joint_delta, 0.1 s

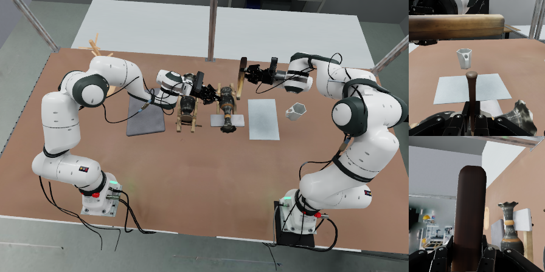R joints -6 22 20 -116 102 121 -55, 628 -181 283, 28 95 -17, 3 -19 -98, 39. L joints -7 43 -39 -100 -80 145 133, 504 -67 191, -9 -93 -35, -100 9 0, 11. Camera -183 -18 1175, 42 2 -91, 8 -100 2

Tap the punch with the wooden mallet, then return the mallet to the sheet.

R506427484455379582588461 L520346550370619497372489
